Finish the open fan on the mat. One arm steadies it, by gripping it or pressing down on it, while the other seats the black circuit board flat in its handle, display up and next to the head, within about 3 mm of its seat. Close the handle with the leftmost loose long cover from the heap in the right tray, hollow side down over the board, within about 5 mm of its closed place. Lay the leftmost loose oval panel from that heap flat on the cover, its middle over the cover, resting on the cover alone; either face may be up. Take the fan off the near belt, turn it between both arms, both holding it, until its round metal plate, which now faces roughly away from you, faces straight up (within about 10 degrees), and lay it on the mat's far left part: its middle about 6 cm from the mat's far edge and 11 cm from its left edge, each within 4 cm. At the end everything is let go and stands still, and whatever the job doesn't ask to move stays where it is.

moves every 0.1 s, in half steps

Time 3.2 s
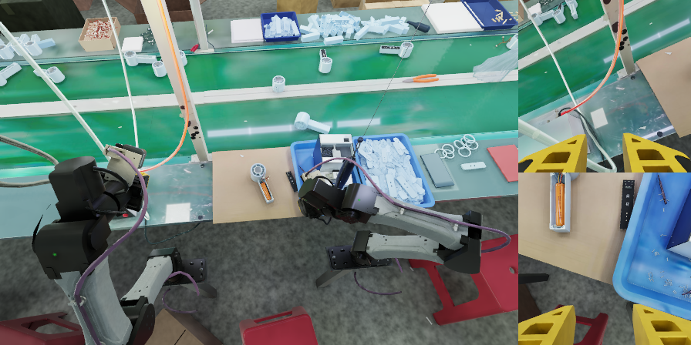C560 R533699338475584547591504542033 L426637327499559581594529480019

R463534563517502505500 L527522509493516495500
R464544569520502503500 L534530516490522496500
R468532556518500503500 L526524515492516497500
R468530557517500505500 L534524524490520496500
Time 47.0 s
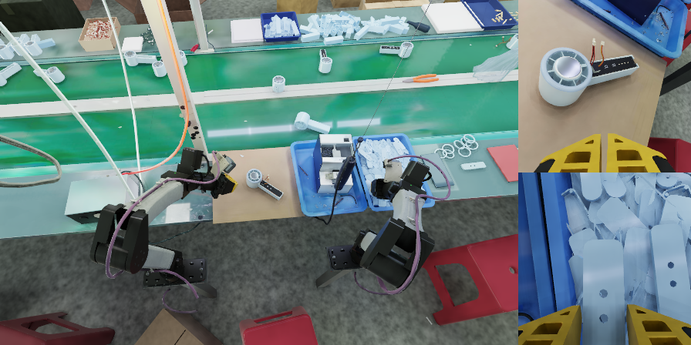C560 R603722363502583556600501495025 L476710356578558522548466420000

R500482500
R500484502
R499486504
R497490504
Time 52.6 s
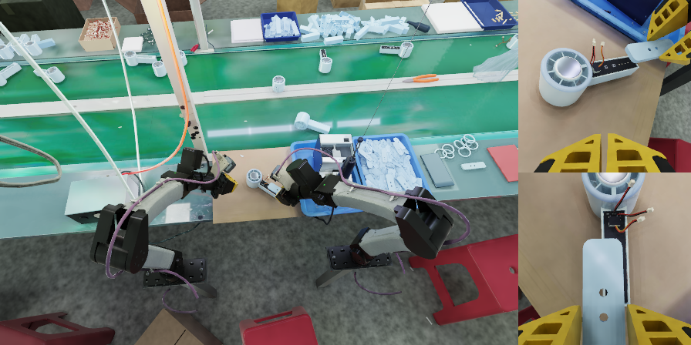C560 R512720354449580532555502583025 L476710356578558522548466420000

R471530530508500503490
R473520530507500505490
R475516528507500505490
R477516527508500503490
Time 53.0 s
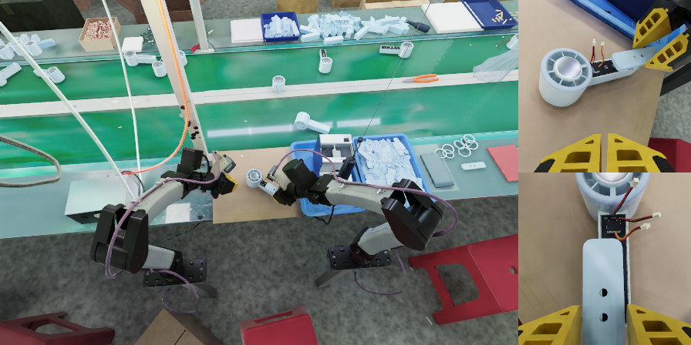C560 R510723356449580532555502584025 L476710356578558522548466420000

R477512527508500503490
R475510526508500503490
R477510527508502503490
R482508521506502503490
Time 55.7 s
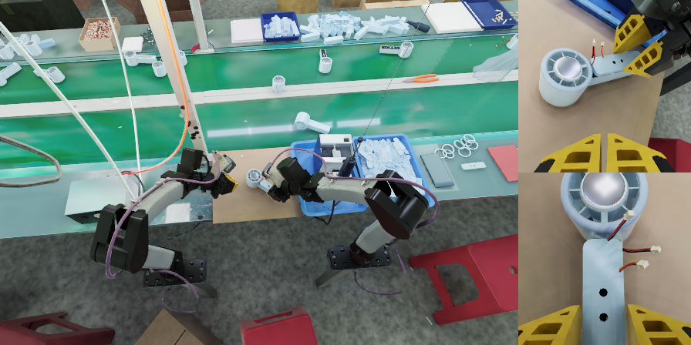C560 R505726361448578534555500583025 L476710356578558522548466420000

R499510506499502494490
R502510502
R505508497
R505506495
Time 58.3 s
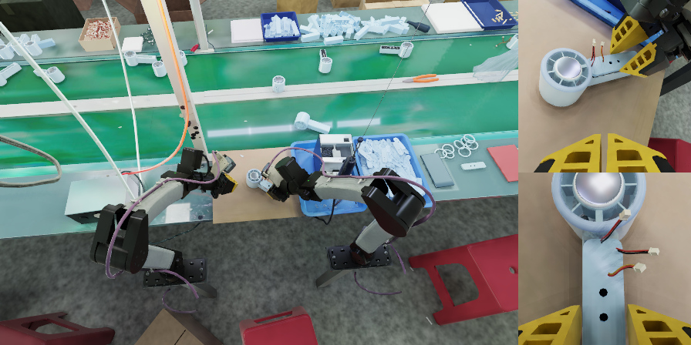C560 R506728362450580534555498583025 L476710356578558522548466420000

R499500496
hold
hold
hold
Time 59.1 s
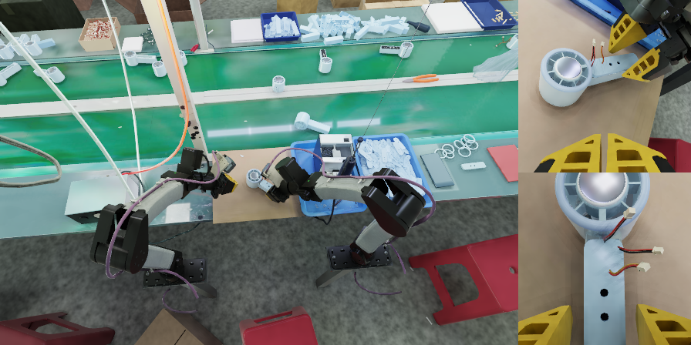C560 R505728361450580534555499584037 L476710356578558522548466420000

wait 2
R500494500
R500490500
R500486500
R500480500
R504468499
R506454499
R526426476498504500500
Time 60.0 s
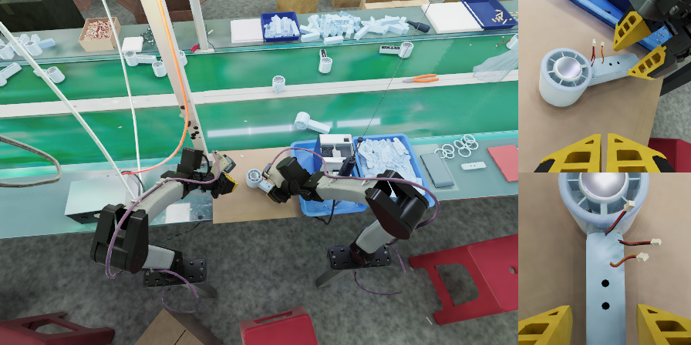C560 R507726360450580533555499584037 L476710356578558522548466420000

R545404451496508497500
R559390429490512496500
R569394416487518494500
R580410412482522489495
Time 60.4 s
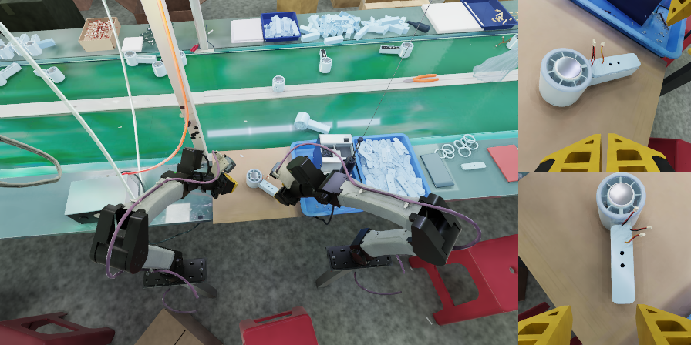C560 R512710351447578533555502584037 L476710356578558522548466420000

R592422412480526485495
R603426416480530485500
R611426421482530485500
R625430432484532487500
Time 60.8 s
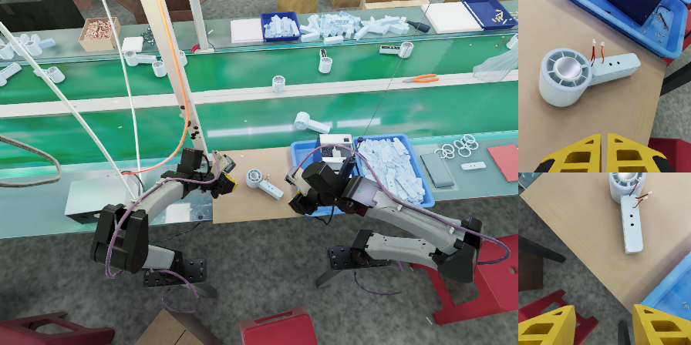C560 R525694336450581531561508579033 L476710356578558522548466420000

R634432441486532489500
R633448459488534488500
R626460475492534487500
R618470487492534487500
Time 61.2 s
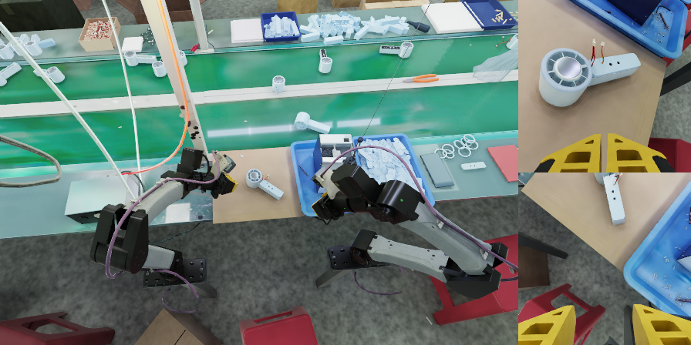C560 R541684330454582534570511570033 L476710356578558522548466420000

R589482491494524487500
R584482496498524488500
R585482500502524488500
R590478505504526490500
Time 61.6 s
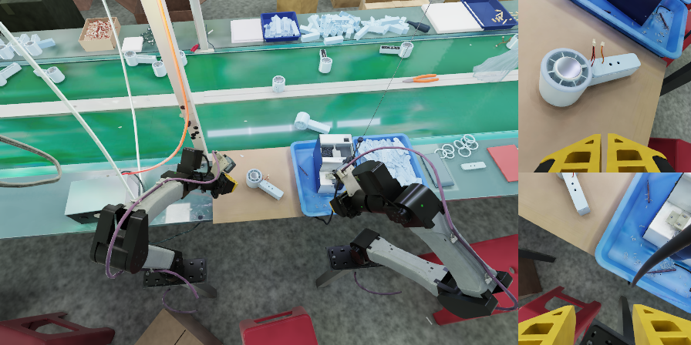C560 R555682332464583542583508556033 L476710356578558522548466420000

R591484511506526489500
R585490514506522487500
R565496513506512487500
R553502521504502490500
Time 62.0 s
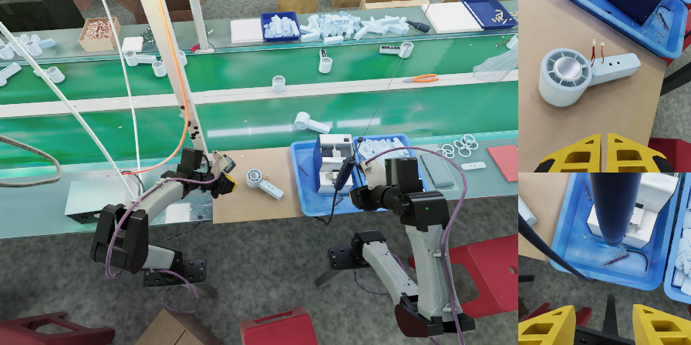C560 R570681338480583551594501535033 L476710356578558522548466420000

R546510530503496492500
R550520543499498494500
R529520535498490498500
R524522549500484498500
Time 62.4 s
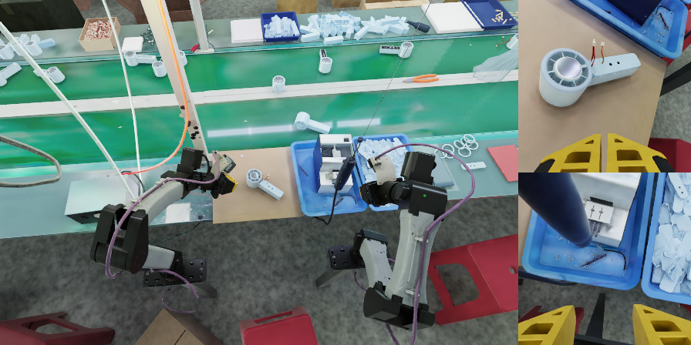C560 R578684342484585551595499530033 L476710356578558522548466420000

R528522562504484501500
R538528573502488500500
R528520562504490501500
R526520565506486501500
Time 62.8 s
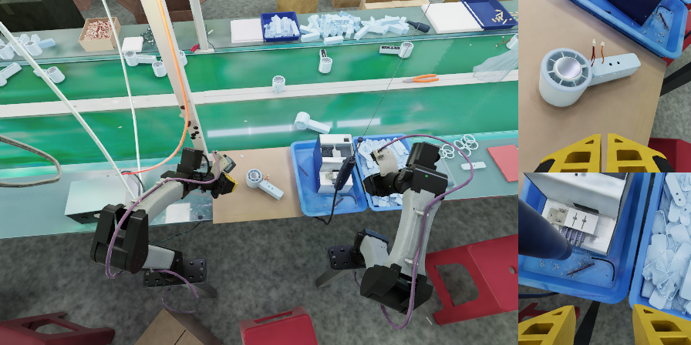C560 R583689351482586548594501534033 L476710356578558522548466420000

R527522569506486501500
R533530579506486501500
R524524561504488501500
R524528563504486501500
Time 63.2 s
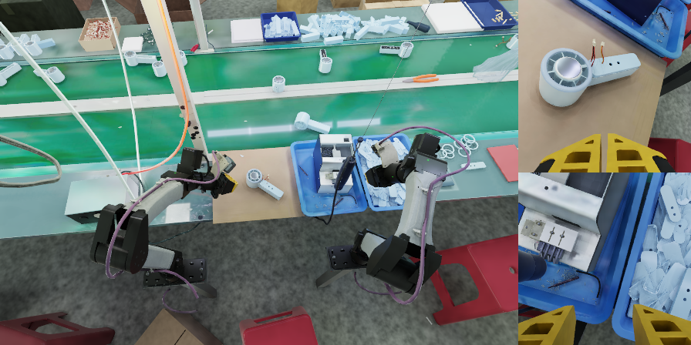C560 R587694361479586546592502540033 L476710356578558522548466420000

R525526567506486501500
R529534578506484503500
R524524563506488503500
R524518565510486502500
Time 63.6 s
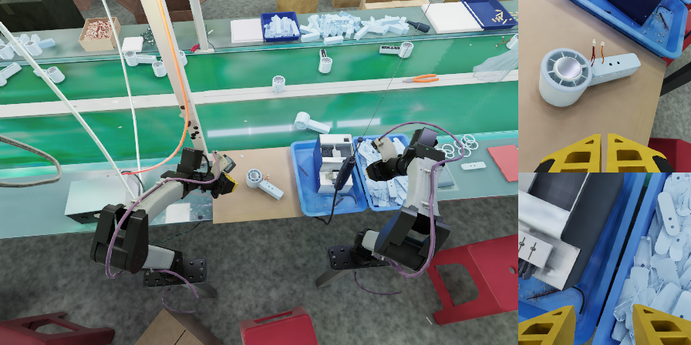C560 R591701369474587543589504545033 L476710356578558522548466420000

R525516571512486500500
R530524584510484502500
R525514571510488502500
R526512573512488500500
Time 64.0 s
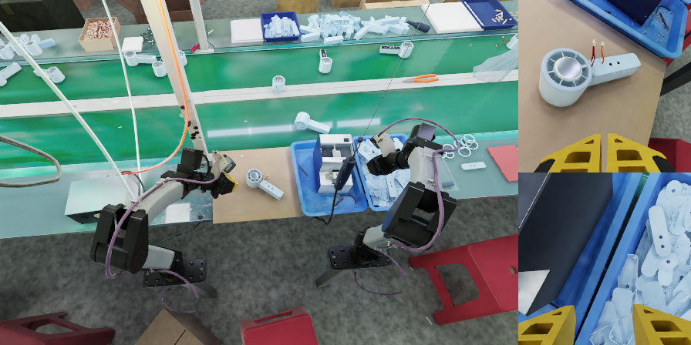C560 R594707378471586541586504551033 L476710356578558522548466420000

R526514575512486500500
R529524582512484502500
R523522567510488504500
R521516558510488504500
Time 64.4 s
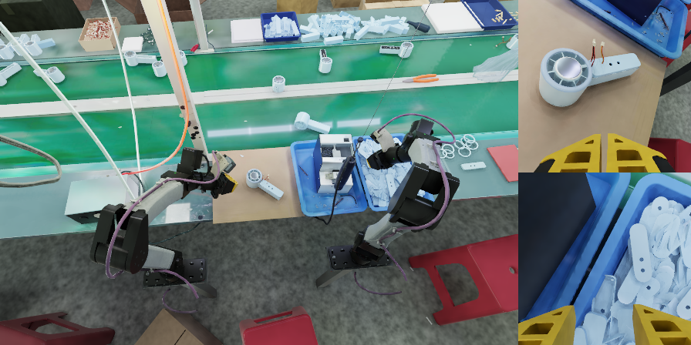C560 R597713387468585541582504557033 L476710356578558522548466420000

R517508554510490502500
R518508552510490502500
R515512543508492503500
R512510537506494503500
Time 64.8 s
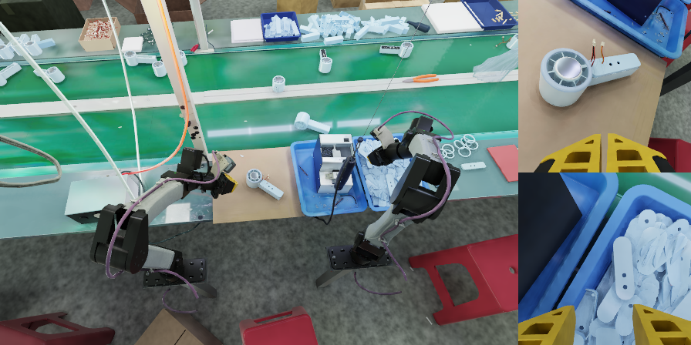C560 R599715392467584542580502560033 L476710356578558522548466420000

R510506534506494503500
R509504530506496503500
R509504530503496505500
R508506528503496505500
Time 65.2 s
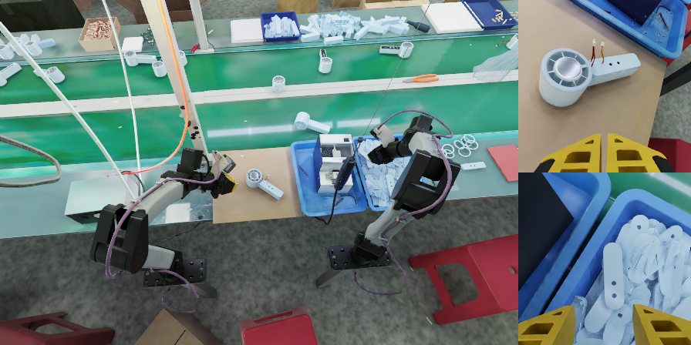C560 R601717396466584543579500562033 L476710356578558522548466420000

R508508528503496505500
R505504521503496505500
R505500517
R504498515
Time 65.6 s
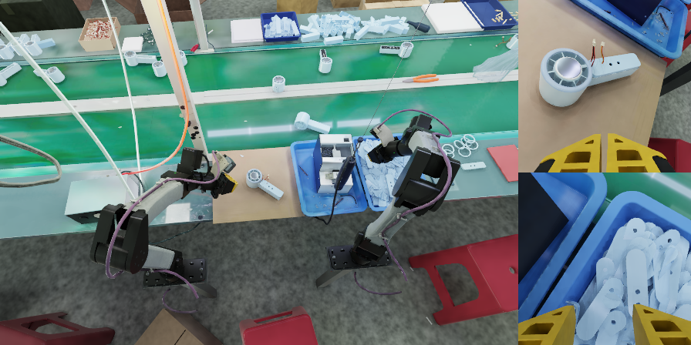C560 R601718397465583543578500563033 L476710356578558522548466420000

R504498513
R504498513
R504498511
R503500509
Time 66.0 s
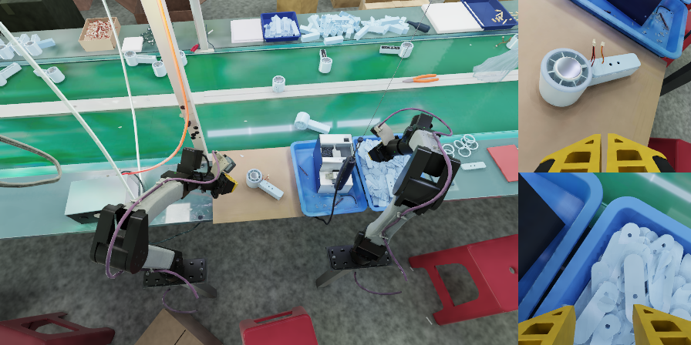C560 R602718399465583544578500563033 L476710356578558522548466420000

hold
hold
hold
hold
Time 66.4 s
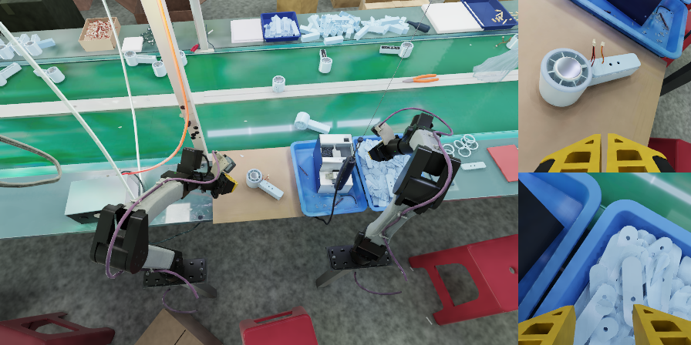C560 R602718399464582544577500563033 L476710356578558522548466420000

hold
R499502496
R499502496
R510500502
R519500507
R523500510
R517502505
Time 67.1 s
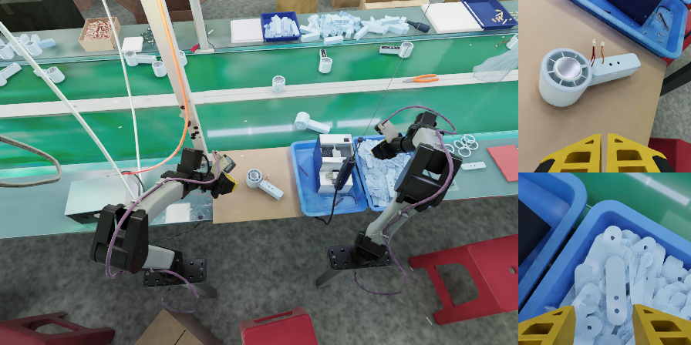C560 R605718401465582545578499563033 L476710356578558522548466420000

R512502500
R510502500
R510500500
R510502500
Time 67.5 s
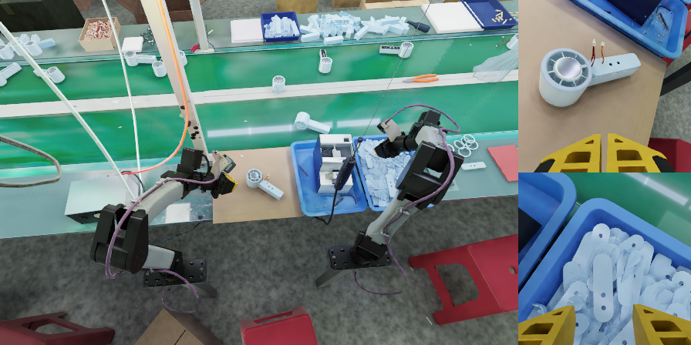C560 R608717403465582546578499563033 L476710356578558522548466420000

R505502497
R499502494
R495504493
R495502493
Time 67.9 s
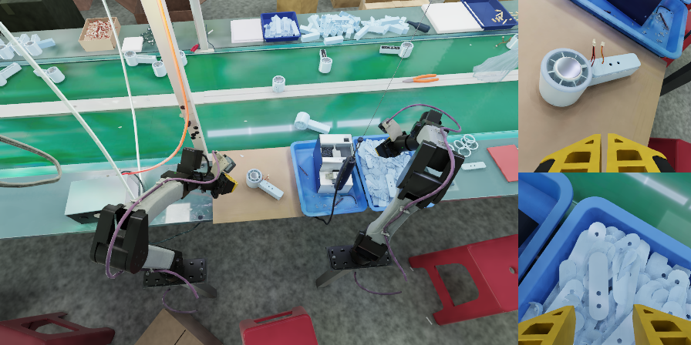C560 R609718403465582545578499563033 L476710356578558522548466420000

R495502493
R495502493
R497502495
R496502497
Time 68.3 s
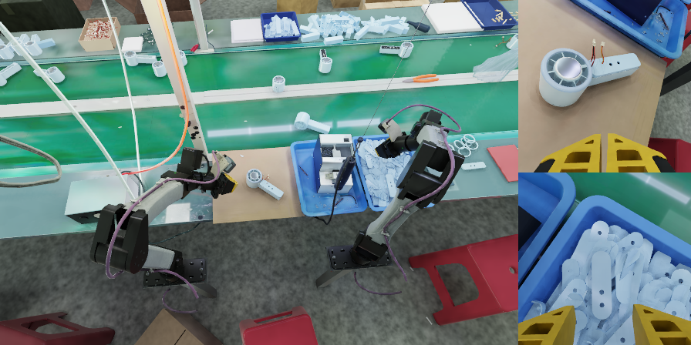C560 R608718402464582544578500563033 L476710356578558522548466420000

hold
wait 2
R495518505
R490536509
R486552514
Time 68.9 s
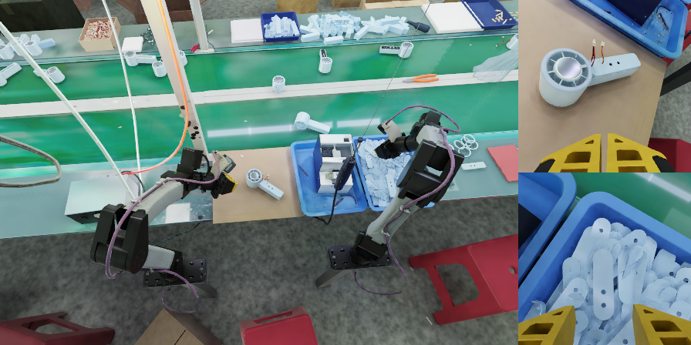C560 R608720402463582543578502563033 L476710356578558522548466420000

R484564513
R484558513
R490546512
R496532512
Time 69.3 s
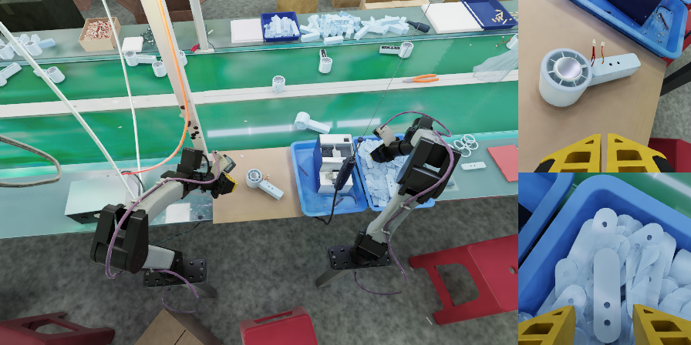C560 R606727403462583542577503564033 L476710356578558522548466420000

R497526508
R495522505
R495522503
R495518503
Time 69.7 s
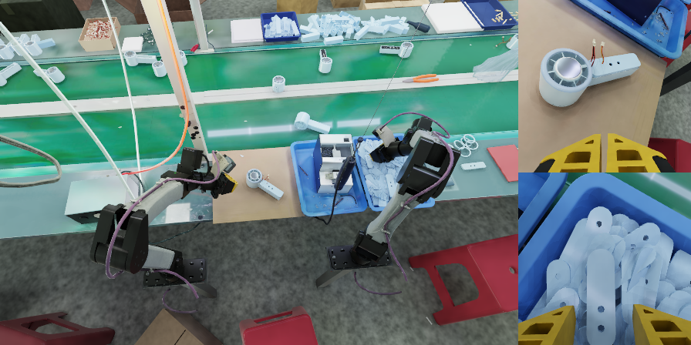C560 R607728404463582543577501564033 L476710356578558522548466420000

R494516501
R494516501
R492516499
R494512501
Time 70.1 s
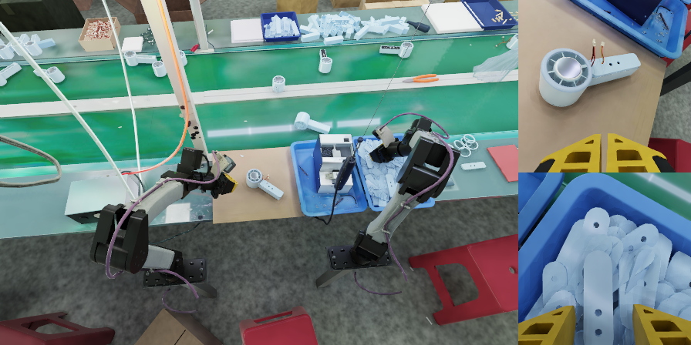C560 R607729404463581545577500563033 L476710356578558522548466420000

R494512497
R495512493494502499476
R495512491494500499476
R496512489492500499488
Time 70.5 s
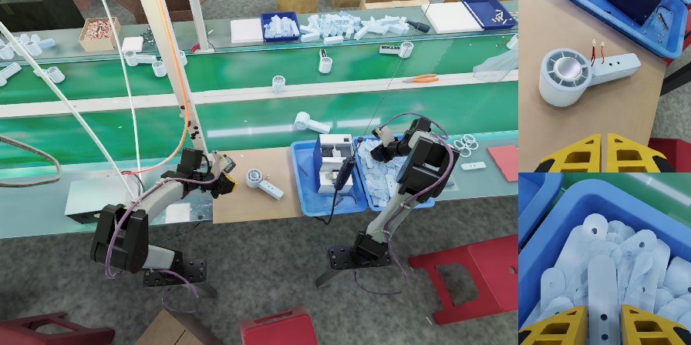C560 R607729405463581546578500563018 L476710356578558522548466420000

R498512489492500499492
R498510489492500499492
R499510492494500497492
R499506492
R499502492
R499498492
R499494492
R507468485
R512440476
R512442478
R513442482
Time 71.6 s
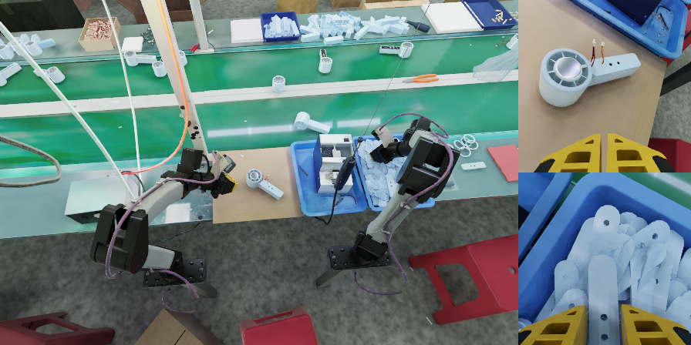C560 R606729402462583541578505563018 L476710356578558522548466420000

R515444496505500495490
R518444503509500493490
R517444507511498494490
R519444509511500494490
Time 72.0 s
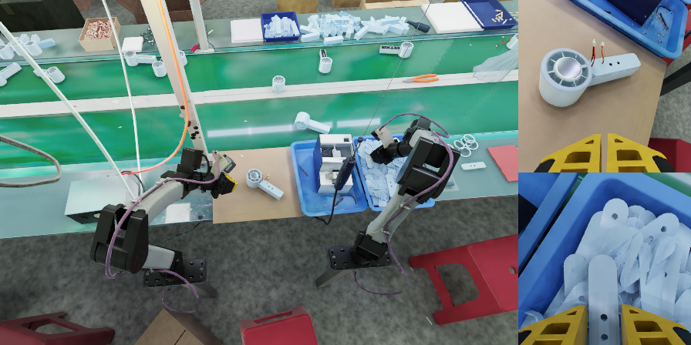C560 R605728401462584539578506563018 L476710356578558522548466420000

R516448513513498494490
R514460513513500496490
R509480506509500497490
R502496502
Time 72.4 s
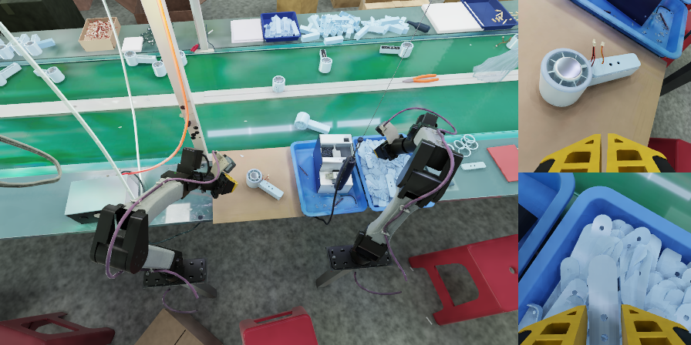C560 R608721402464583543578501563018 L476710356578558522548466420000

hold
R498502502
R498502502
R498502502
R498502502
R498502502
R498502502
R496504499
R496504499
R480478462496504501490
R466452425494510499490
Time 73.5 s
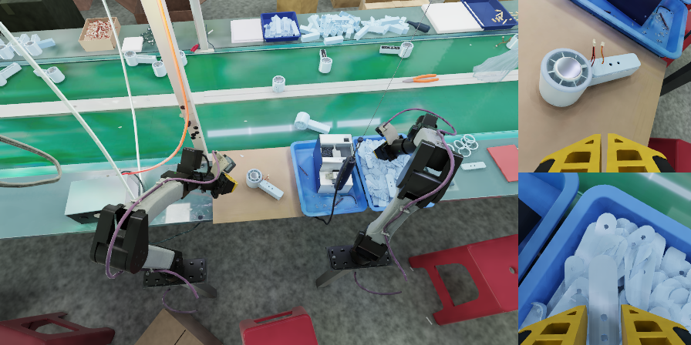C560 R607721401464583543578501563018 L476710356578558522548466420000

R454426397494514497490
R454410387493520495490
R455424381488522496490
R453444372482524497490
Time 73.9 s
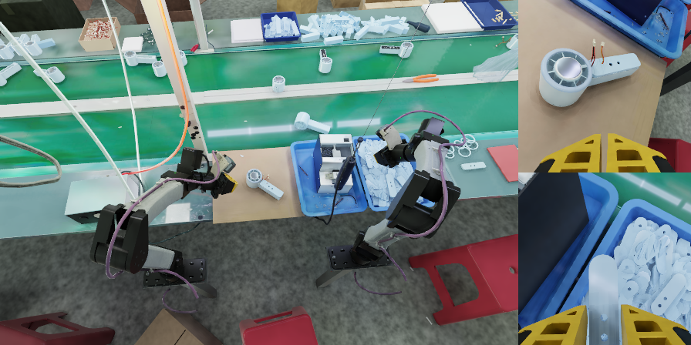C560 R599703384469581550581495558018 L476710356578558522548466420000

R457466381478524498490
R463474394478522500490
R468482403478522500490
R476496427480518501490
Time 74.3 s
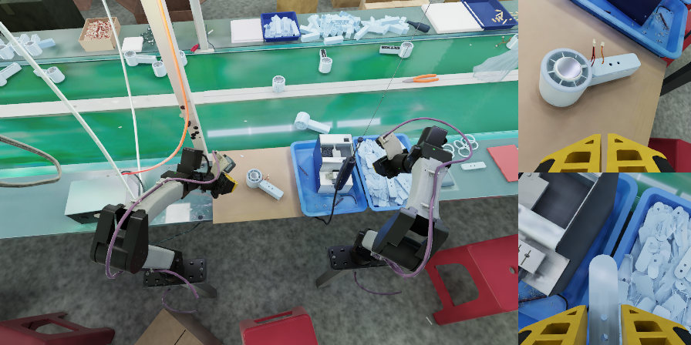C560 R593695370474582551586495551018 L476710356578558522548466420000

R474496425480516499490
R471494422482516499490
R466488413484516497490
R473492429484514497490
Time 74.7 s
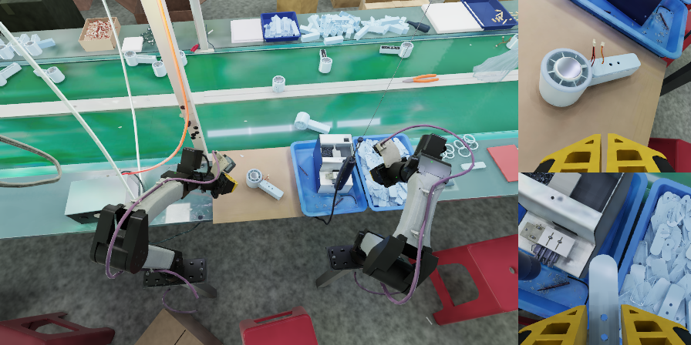C560 R587690360478582552588494547018 L476710356578558522548466420000

R472498428482514499490
R470500426482514499490
R466494415484514497490
R475496429484514497490
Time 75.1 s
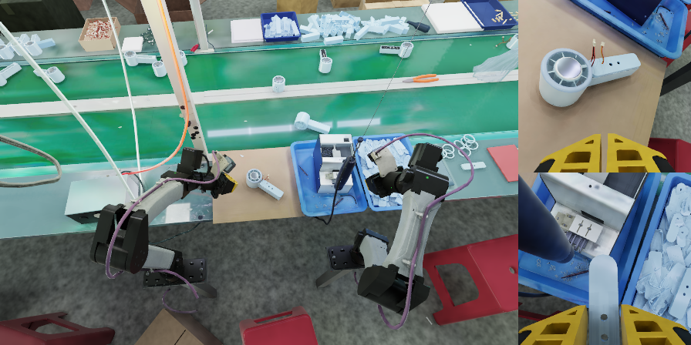C560 R581686350479583552589493546018 L476710356578558522548466420000

R471504430482510499490
R467506430482506499490
R460502422484504497490
R474502437487508496490
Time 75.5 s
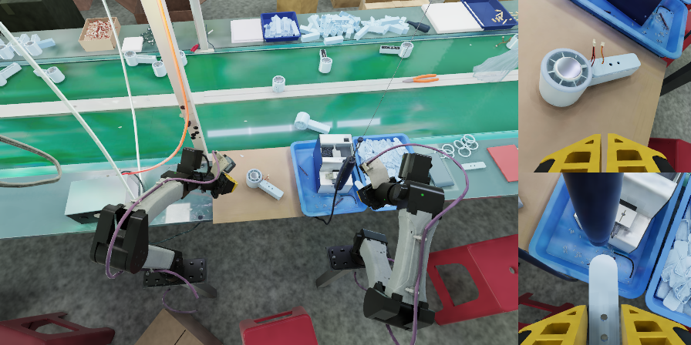C560 R573686339476584549587496550018 L476710356578558522548466420000

R472506438486504498490
R470512440482500501490
R462514437484494501490
R456522448485490504490
